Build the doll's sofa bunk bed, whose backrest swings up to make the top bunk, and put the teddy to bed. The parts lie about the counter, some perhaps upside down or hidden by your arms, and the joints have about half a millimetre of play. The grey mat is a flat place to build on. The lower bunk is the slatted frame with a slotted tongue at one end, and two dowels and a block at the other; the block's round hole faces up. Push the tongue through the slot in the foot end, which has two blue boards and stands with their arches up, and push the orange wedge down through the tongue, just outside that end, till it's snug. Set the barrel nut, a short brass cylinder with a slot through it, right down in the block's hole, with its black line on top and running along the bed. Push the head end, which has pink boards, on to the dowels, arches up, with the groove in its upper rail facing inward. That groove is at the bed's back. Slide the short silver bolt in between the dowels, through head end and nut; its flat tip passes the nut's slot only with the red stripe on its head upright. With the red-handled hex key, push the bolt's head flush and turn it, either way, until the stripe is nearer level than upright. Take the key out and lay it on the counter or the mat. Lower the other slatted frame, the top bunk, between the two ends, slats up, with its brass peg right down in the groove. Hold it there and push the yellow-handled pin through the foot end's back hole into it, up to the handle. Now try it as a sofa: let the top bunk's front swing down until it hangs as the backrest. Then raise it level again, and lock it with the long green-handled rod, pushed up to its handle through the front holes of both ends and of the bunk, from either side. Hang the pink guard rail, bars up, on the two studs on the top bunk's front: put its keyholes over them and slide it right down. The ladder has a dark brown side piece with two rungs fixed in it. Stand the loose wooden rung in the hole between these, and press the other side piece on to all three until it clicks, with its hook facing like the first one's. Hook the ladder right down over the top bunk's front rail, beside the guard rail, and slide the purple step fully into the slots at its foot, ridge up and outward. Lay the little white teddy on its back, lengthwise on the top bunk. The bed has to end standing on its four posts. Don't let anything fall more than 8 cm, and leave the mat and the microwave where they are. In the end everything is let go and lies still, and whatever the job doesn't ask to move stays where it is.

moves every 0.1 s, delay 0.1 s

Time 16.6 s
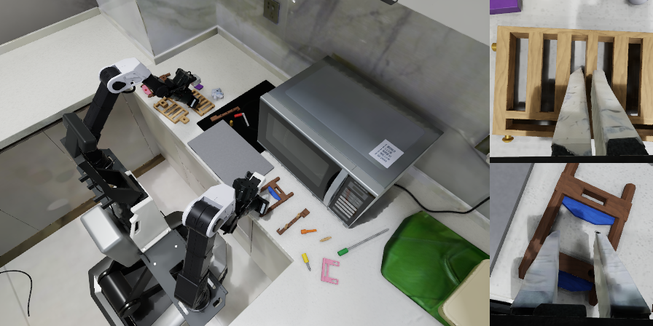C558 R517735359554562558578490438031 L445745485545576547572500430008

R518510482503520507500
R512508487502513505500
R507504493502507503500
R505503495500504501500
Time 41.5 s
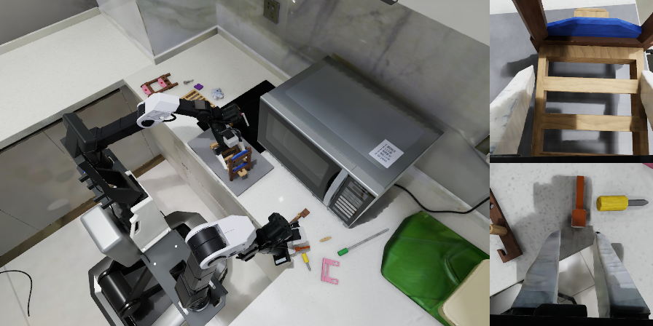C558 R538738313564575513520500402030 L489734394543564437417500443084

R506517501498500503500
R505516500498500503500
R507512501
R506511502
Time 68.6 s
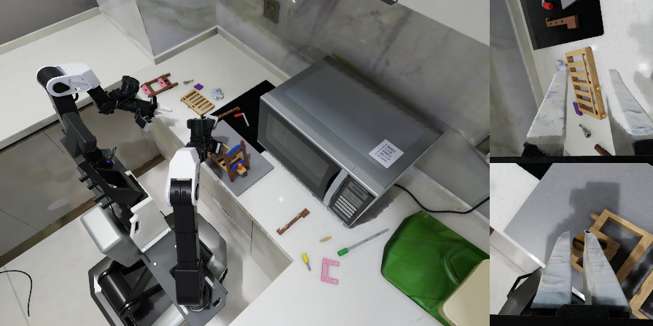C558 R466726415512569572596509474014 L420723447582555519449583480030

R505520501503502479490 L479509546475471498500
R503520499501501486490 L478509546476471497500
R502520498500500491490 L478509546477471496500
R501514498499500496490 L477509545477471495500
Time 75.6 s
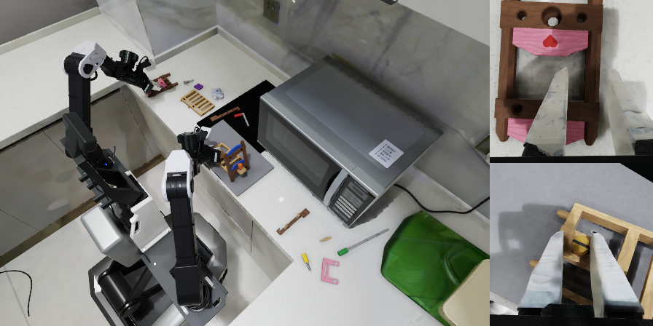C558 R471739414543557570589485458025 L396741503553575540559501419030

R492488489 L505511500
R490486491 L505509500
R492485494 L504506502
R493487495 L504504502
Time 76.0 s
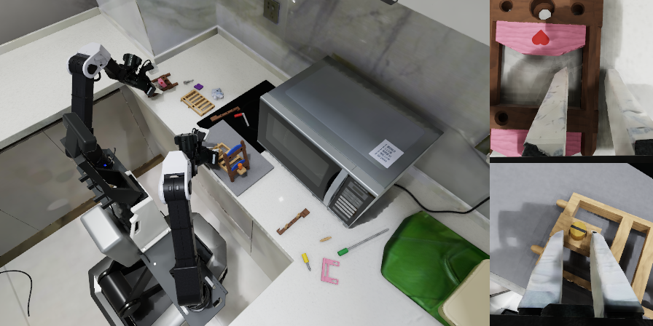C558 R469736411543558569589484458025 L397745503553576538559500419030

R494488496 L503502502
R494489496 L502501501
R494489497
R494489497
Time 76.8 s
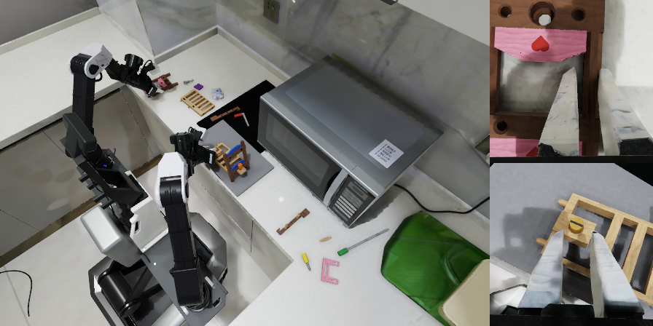C558 R467732408543557570589484458025 L398746504553576539559500419016

R497497500 L500500499500500500488
R497497500 L500501498500500500488
R498498500 L500501498499500500488
hold
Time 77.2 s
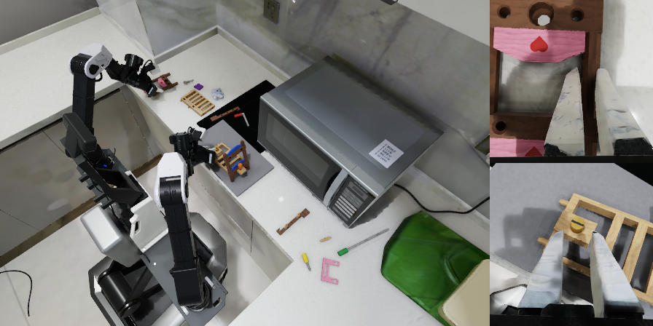C558 R467731408543557570589484458025 L398746504553576539559501419014

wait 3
R502496491500503505500 L500489500
R504493482500505510500 L500478500
R506486467500508518500 L509469491494497496490
R508480458501512523500 L519462486491494492490
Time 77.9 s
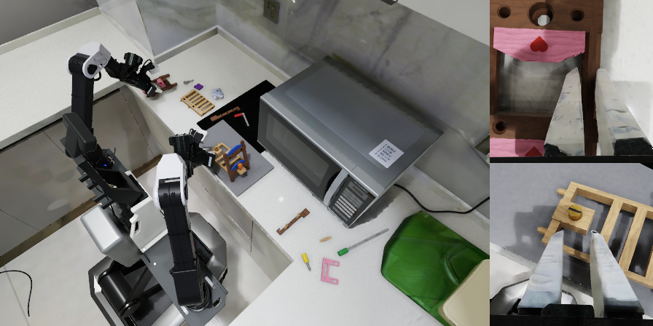C558 R466731403540562568588494454025 L398743501552578536560496420014

R511474450501515527505 L533459473483491488490
R512471447501517530505 L541459464476489486490
R514473451500520531500 L546457461473488488490
R514476456500521531500 L548455463472488490490
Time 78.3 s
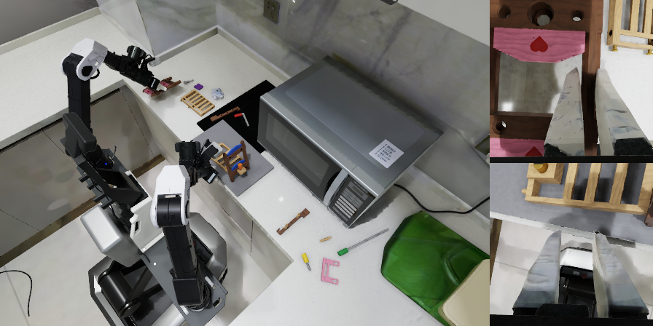C558 R468726384526576559572526435029 L409730489559578521570464438014

R514479467499521530500 L549453463471488492490
R514481473497522529500 L549454463471487493490
R514483482497524529500 L548458461470487496490
R514483490497524528500 L548462460469488499490
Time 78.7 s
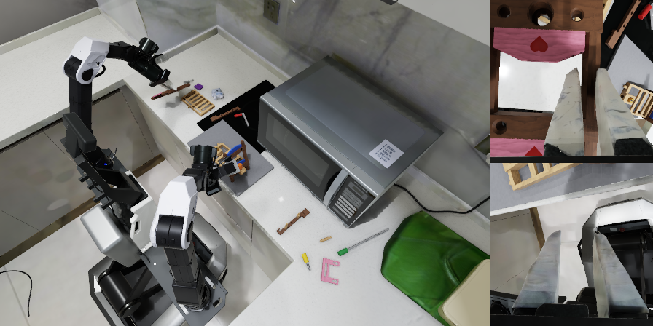C558 R471721370507586551532546418029 L426714473563578498576438479014

R516485496495524528500 L548469459468488502490
R517486501494524528500 L548477458468487504490
R518489509494525527500 L547489457468488507490
R519493512492525527500 L546498457469489509490
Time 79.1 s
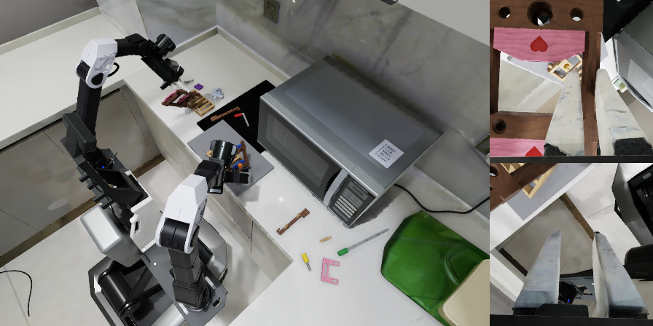C558 R475714369485587547478543413029 L445703455561574472579447531014

R520497518491524527500 L546514458470489512490
R521501522490524528500 L545526459470489514490
R520505523490522525500 L539534463474491513490
R520509522490519522500 L533538469479493512490
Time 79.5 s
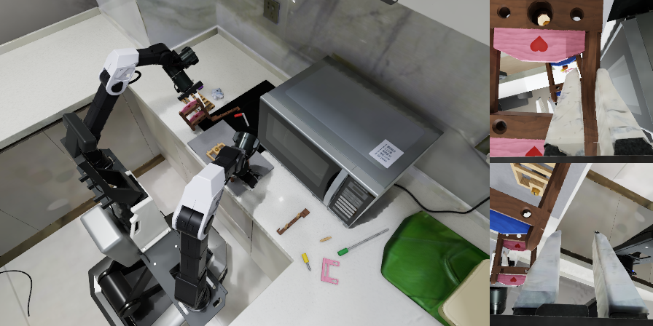C558 R479710374469583546442522422029 L460710441554570454578478559014

R515509517493513516500 L523529479486495508490
R512509512495509511500 L516519486491497505490
R507506507496506507500 L509508493496499502490
R506503505498503504500 L506503496498500500490
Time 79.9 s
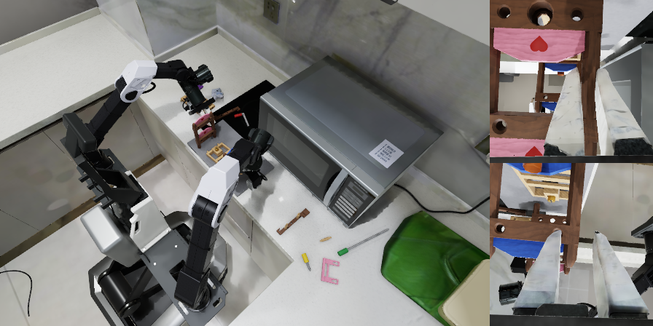C558 R484712380460580545426501433029 L468722432549567444575501567014

R504502503 L504499499
R503503501 L503497499
R502502501 L503497500
R502502501 L502498500
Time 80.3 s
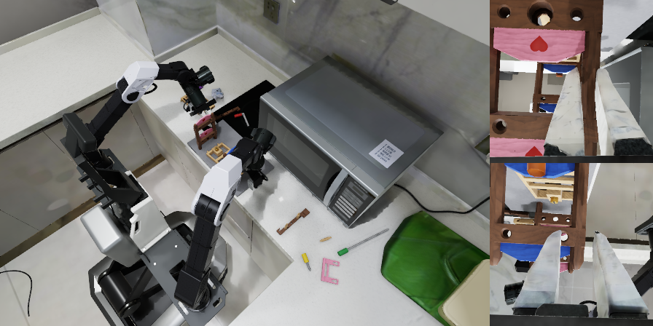C558 R485712381460580545426500433029 L468722432549567444574502567014

R501501501 L502498500
L502498500
L502498500
L501498500
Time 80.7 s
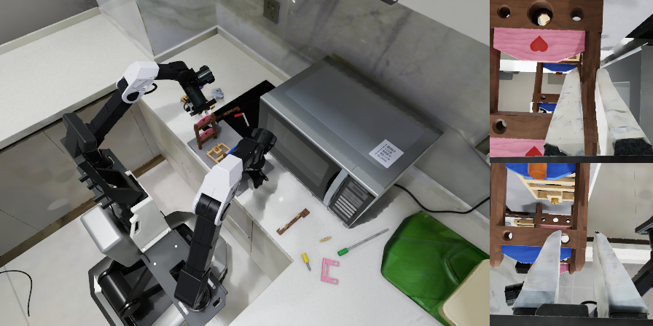C558 R485712381459579545426500433029 L468722432549566444574501567014

hold
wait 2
R497509501
R495516503
R494517501
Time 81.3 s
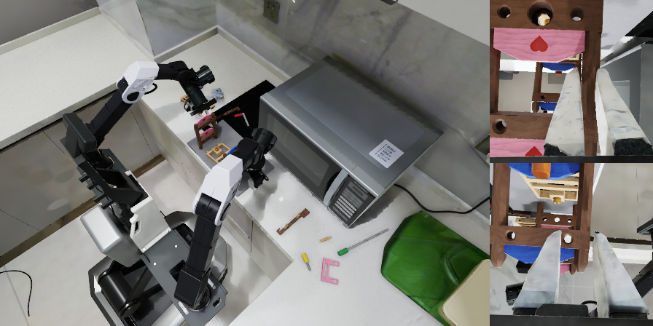C558 R485714382460579546425501434029 L469722432549566444575501567014

R493515502
R493513503
R493511503
R494509501
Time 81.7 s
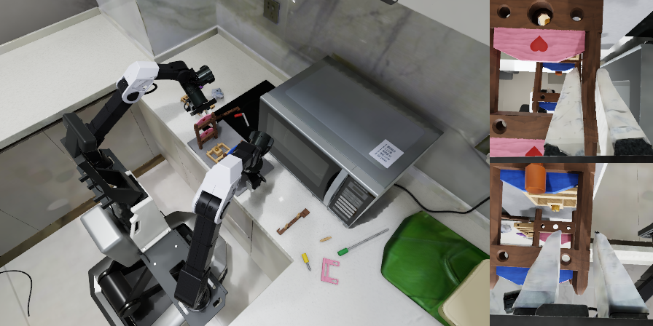C558 R483718383459579546425500434029 L469722432549566444575501567014

R496508501
R496508502
R495508502
R494509502
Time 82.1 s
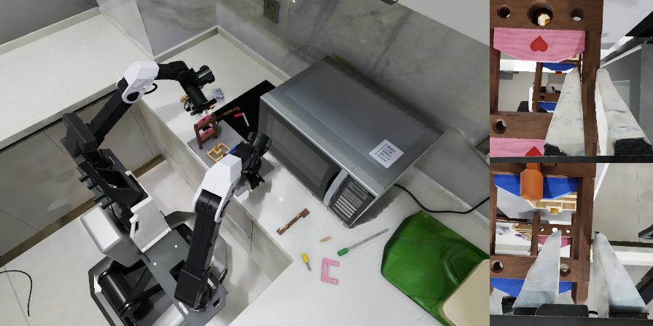C558 R482721384459579546425500434029 L469722432549566444575501567014

R495506501
R497504500
R498502499498499500471
R499502499499500500471
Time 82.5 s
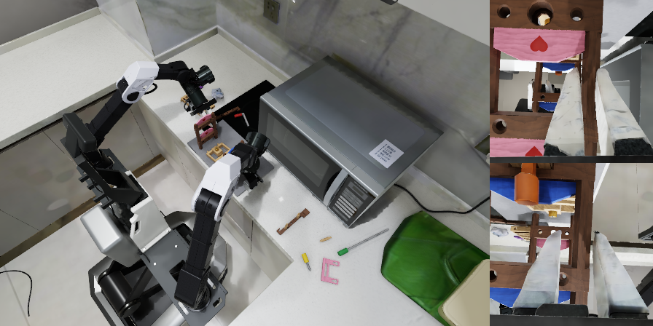C558 R481722384459579545425499433023 L469722432549566444575501567014

R499502500499500499484
R499501500500500499487
R499501500500500499487
R499501500500500500487
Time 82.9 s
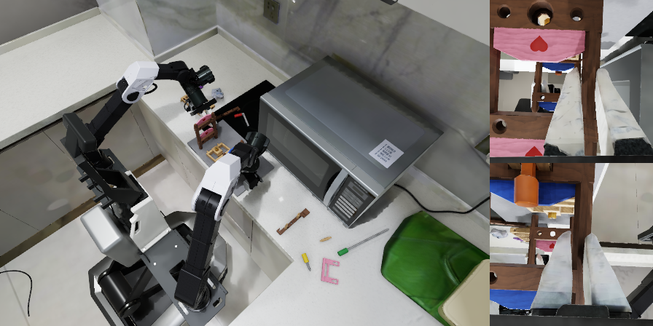C558 R481722384459579545425499433014 L469722432549566444575501567014

hold
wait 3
R502499497502500502490 L504498496
R505498495505499505490 L508496491
R507498494507500506490 L510497488501500500490
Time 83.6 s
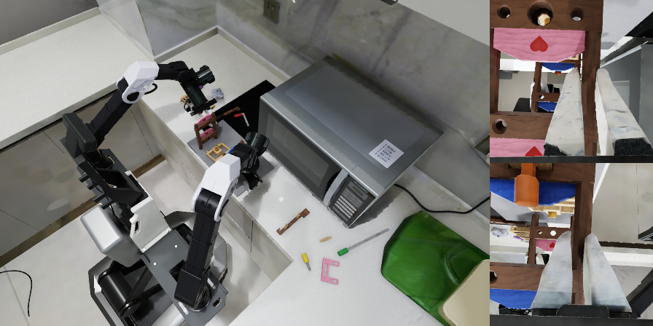C558 R481722384458578547426500433014 L469721432549566444574502567014

R508499493507501506490 L511499488
R508499493507501506490 L507499493
R507499494506501506490 L502501497
R508499494506501506490
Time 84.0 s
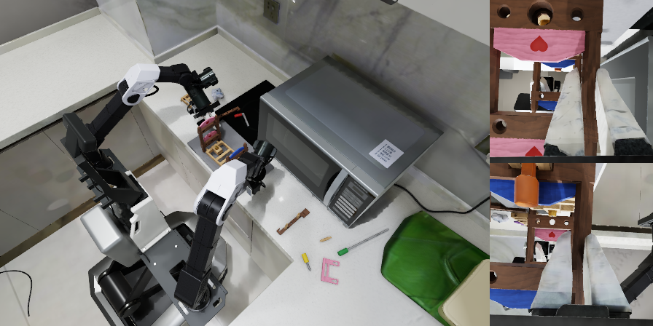C558 R483721382451568554426500433014 L472720428550566444575501567014

R508499493506501505490
R506499495504501504490
R504499498
R502499499
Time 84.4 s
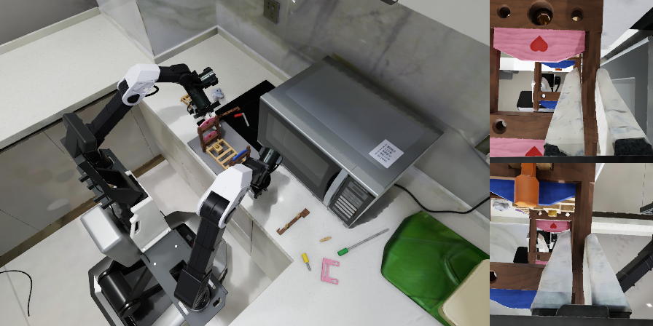C558 R485721381448563558425500433014 L472720428550566444574501567014

R502499499
R502499499
R502499499
R502499499
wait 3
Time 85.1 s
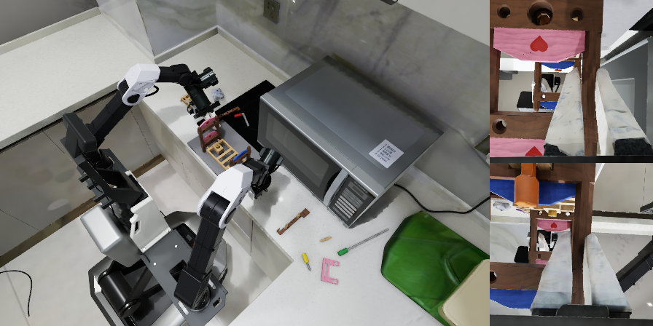C558 R485721380448562558425500434014 L472721428550566444574501567014

hold
L500502498500501501490
R501500499501500501490 L501505497500502502490
L501505497
L503502499
L502499500
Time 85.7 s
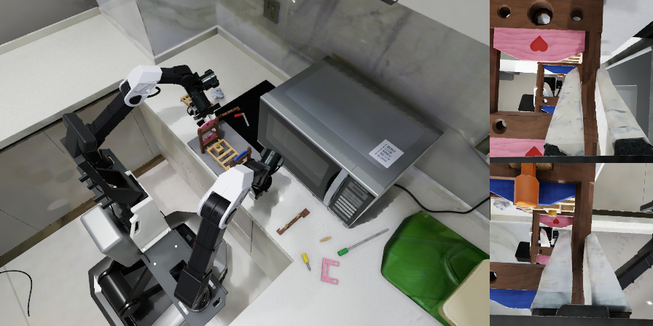C558 R485721380448562559425500434014 L472723427547567443575504566014

L502498500
L502498500
L502498500
L502498500
hold
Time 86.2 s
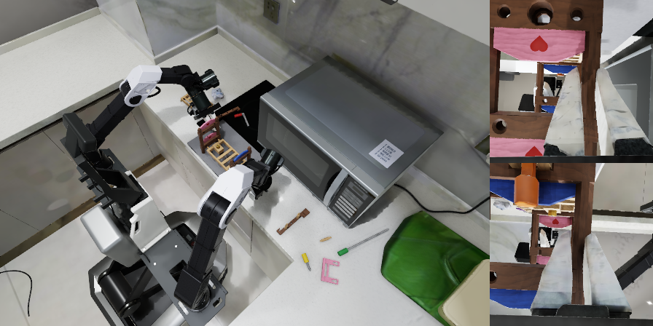C558 R485721380448562559425500434014 L472722427547567443575503566014

hold
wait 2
L501500499
L502500498
L503500497
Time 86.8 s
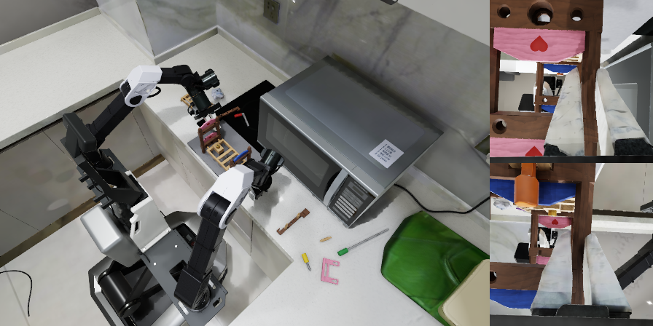C558 R485721380447561559425500434014 L473722427548567443575502566014

L503500497
L503500497
L503500498
L504500497
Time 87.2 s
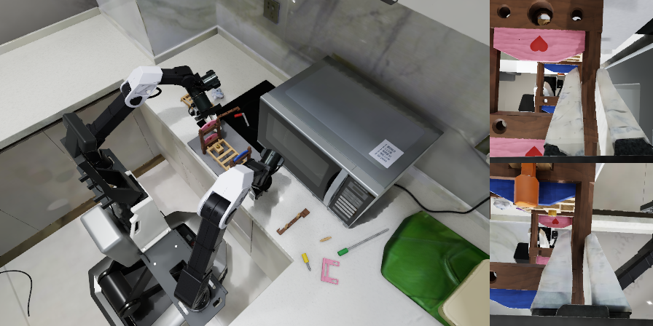C558 R485721380447561559425500434014 L473722426547567443576502565014

L505500495
L505500495
L505500495
L505500495
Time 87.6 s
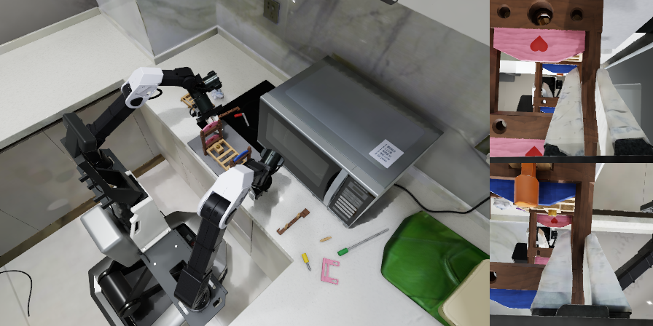C558 R485721380447561559425500434014 L475722425547568444575502566014

L504500496
L502500497
L502499497
L502499497
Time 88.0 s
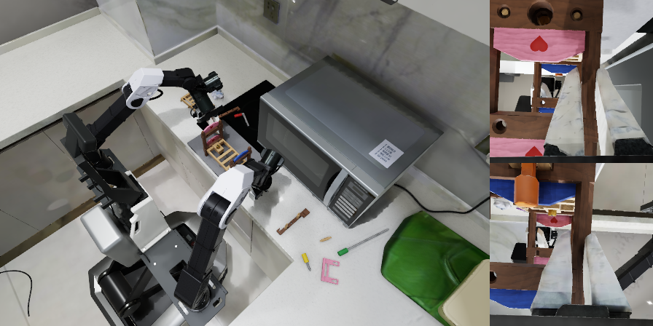C558 R485721380448561559425500434014 L476723424547568444575502566014

L502499497
L502500498
L501499497
L501499498
L501500498
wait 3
L500499498499500500514
L500500499499500500513
L499501500500500500511
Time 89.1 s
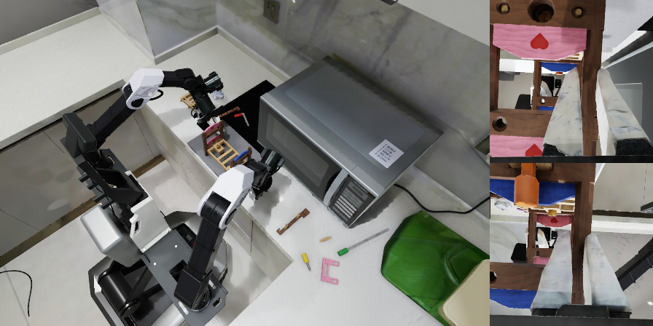C558 R486721380448562559425500434014 L477722422547567442576503565024

L498502505
L498501505
L497501504
L498501503
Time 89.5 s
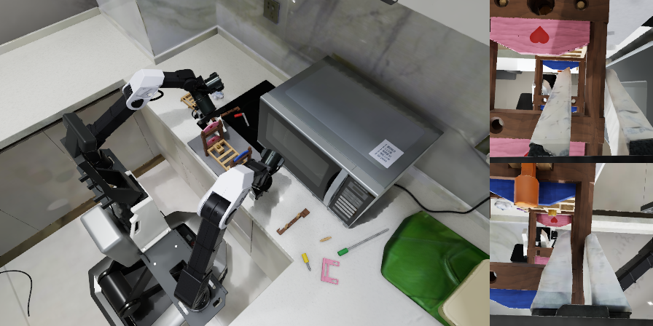C558 R486721380448562559425500434014 L477722422548566442576502565026

L499502502
hold
L495494506
L490486511
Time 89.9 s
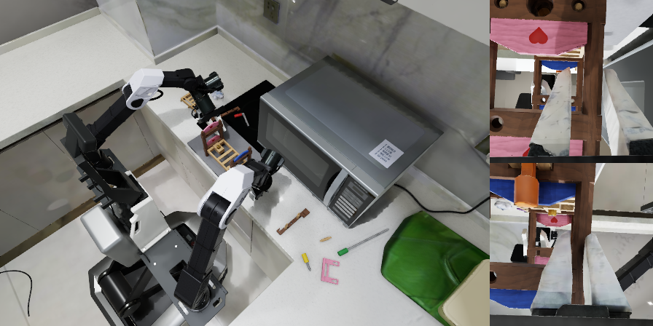C558 R486721380448562559425500434014 L476722423547567443576503565026

R499500500 L487477519503501497500
R498500500499500499490 L487473523506502494500
R498501500 L484484533514505487500
L481496540522509482500
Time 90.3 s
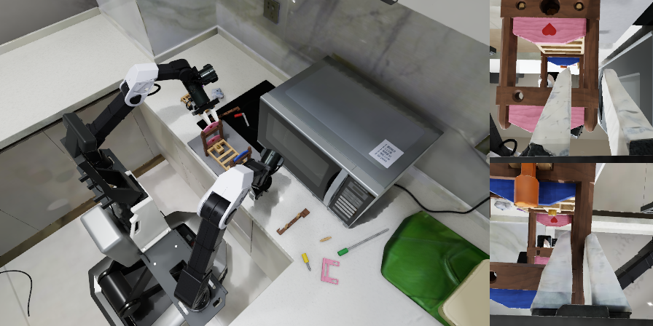C558 R485721380448562559425500434014 L470715431550568447579490561026

L472508545526510482507
L468514545527510483507
L466516545528510485500
L466515545529510486500
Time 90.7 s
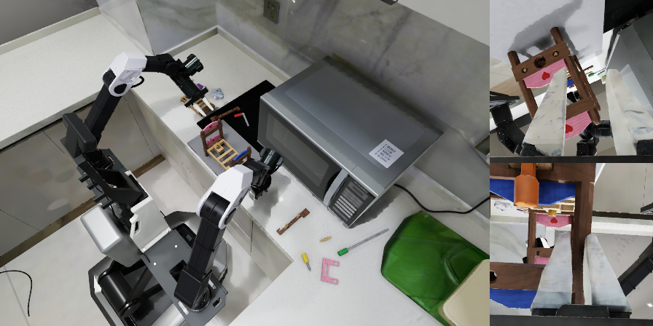C558 R485721380448562559425500434014 L462718447561570463579452539032

L466514545531510488500
L466514545532510490500
L467514545532510492500
L468514547533510493500
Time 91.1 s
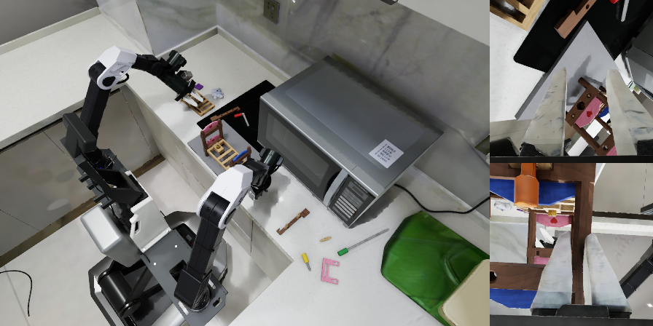C558 R485721380448562559425500434014 L450723465569570484571430497032

L468515548533509496500
L468515548533508499500
L468516548534509501500
L468517548534509503500
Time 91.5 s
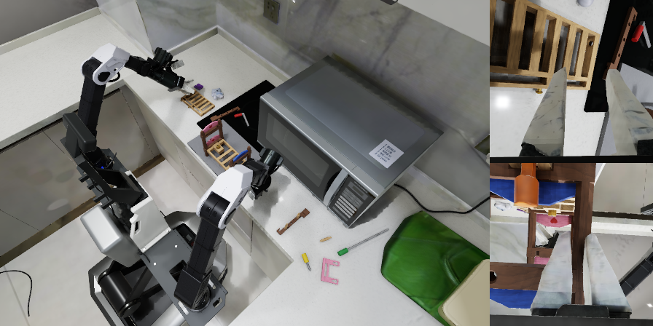C558 R485721380448562559425500434014 L438728484573567508562438452032

L468517548533507506500
L468516548533507507500
L471515542529506508500
L473515537525504508500
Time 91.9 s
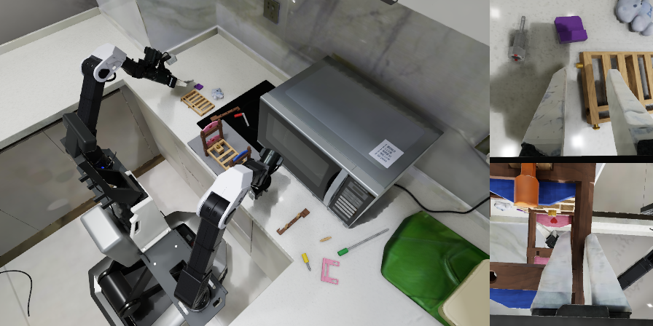C558 R485721380448562559425500434014 L427733503571562532557475422032

L482511525517503506500
L487508517511502504500
L493505509507502503500
L496503506504501501500
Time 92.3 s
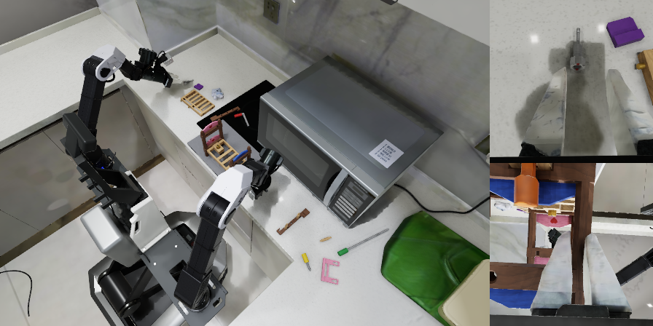C558 R485721380448562559425500434014 L420737512569559543555498416032

L499503502
L499503500
L500503499
hold
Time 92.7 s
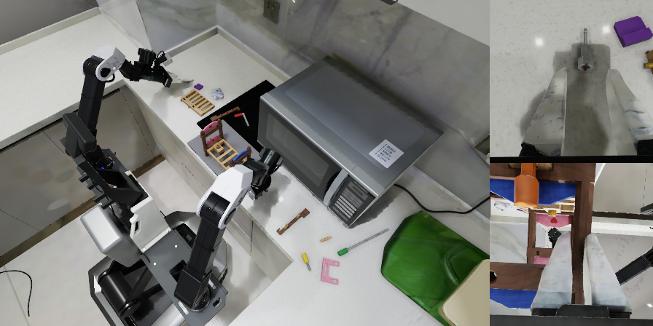C558 R485721380448562559425500434014 L420737513568558544554500416032

hold
hold
hold
hold
hold
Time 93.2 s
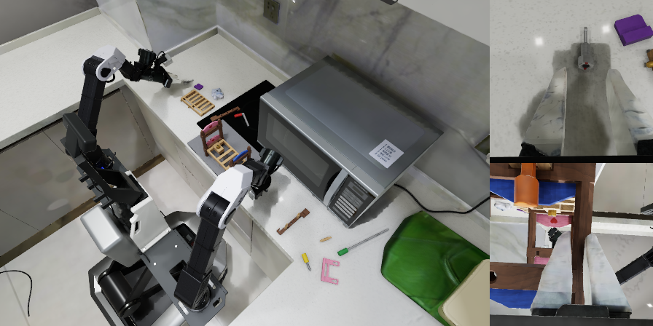C558 R485721380448562559425500434014 L419738513568558544554500416032

hold
L504505502
L507511504
L509515505
L509512506
L508505506
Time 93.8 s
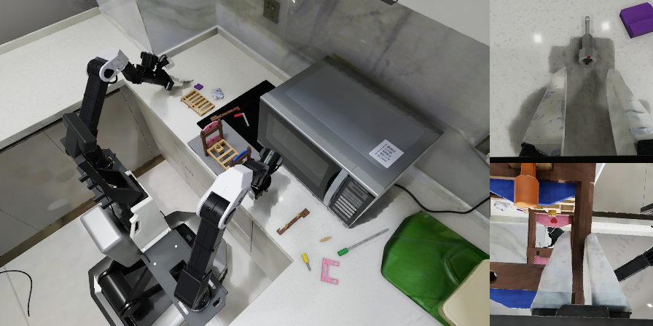C558 R485721380448562559425500434014 L420743514568559543554500416032

L508502507
L508501507
L509500506
L508500506
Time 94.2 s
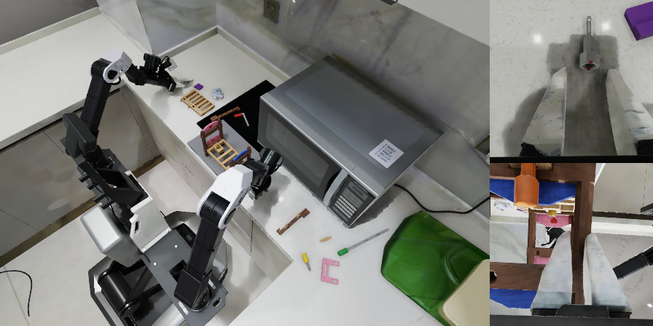C558 R485721380448562559425500434014 L422746515568559543554500416032

L509500507
L509500507
L507499505
L504498503
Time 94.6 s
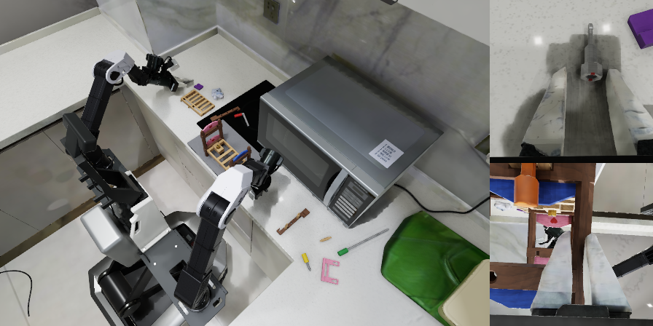C558 R485721380448562559425500434014 L424747517568558544554500416032

L502498502
L502498502500499499468
L502498502500499499468
L502498501501500500481
